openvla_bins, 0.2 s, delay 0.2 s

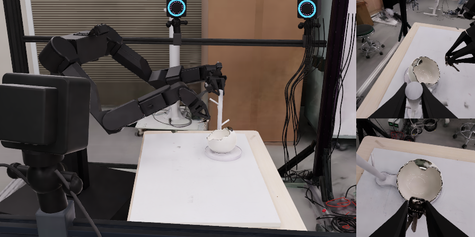R 126 -12 1840, 67 65 37, 18 34 -92, 25. L 200 -119 1955, 24 69 -68, -96 8 -25, 20. Camera 819, 0 -94 -34

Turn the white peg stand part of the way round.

133 131 130 123 123 124 54 128 128 128 128 128 128 0
